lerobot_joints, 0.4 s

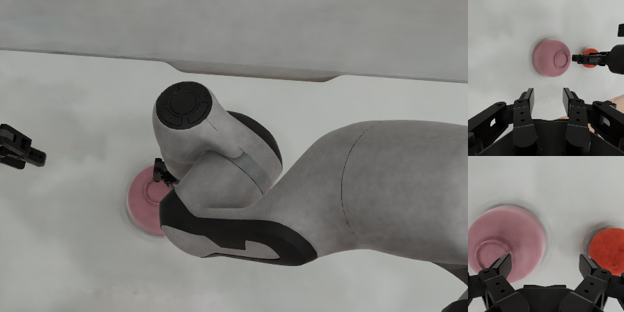R joints -13 20 51 -134 -25 145 13, 389 82 101, -2 2 -100, -1 -100 -2, 85. L joints 29 -20 -1 -144 -28 107 -4, 362 327 275, 0 -50 -87, -1 -87 50, 38. Camera 146 -3 951, 34 3 -94, 8 -100 0
{"right_j1.pos": -12.6, "right_j2.pos": 20.2, "right_j3.pos": 51.1, "right_j4.pos": -134.3, "right_j5.pos": -24.7, "right_j6.pos": 144.5, "right_j7.pos": 12.8, "right_grip.pos": 100, "left_j1.pos": 28.9, "left_j2.pos": -20.0, "left_j3.pos": -0.8, "left_j4.pos": -144.2, "left_j5.pos": -27.7, "left_j6.pos": 106.9, "left_j7.pos": -4.4, "left_grip.pos": 45}

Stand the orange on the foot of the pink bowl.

{"right_j1.pos": -24.6, "right_j2.pos": 8.3, "right_j3.pos": 57.4, "right_j4.pos": -145.8, "right_j5.pos": -13.5, "right_j6.pos": 149.5, "right_j7.pos": -0.4, "right_grip.pos": 100, "left_j1.pos": 28.9, "left_j2.pos": -20.0, "left_j3.pos": -0.8, "left_j4.pos": -144.2, "left_j5.pos": -27.6, "left_j6.pos": 106.9, "left_j7.pos": -4.4, "left_grip.pos": 45}
